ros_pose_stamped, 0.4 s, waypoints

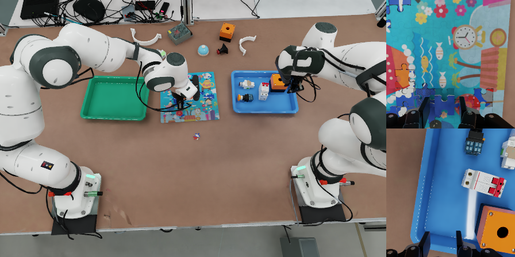R 370 -449 152, 0 0 -100, 99 14 0, 36. L 373 62 29, -1 1 -100, -100 -2 0, 41. Camera -233 9 1076, 41 0 -91, -4 -100 -1
right_pose: {position: {x: 0.3704, y: -0.4488, z: 0.1518}, orientation: {x: -0.656, y: -0.755, z: -0.001, w: 0.001}}
right_gripper: {position: 0.0359}
left_pose: {position: {x: 0.3726, y: 0.0621, z: 0.0293}, orientation: {x: -0.714, y: 0.700, z: 0.004, w: 0.001}}
left_gripper: {position: 0.0406}

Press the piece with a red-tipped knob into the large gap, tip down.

right_pose: {position: {x: 0.3703, y: -0.4484, z: 0.1511}, orientation: {x: -0.657, y: -0.754, z: -0.002, w: 0.001}}
right_gripper: {position: 0.0363}
left_pose: {position: {x: 0.3732, y: 0.0597, z: 0.0188}, orientation: {x: -0.714, y: 0.701, z: 0.001, w: 0.001}}
left_gripper: {position: 0.0299}
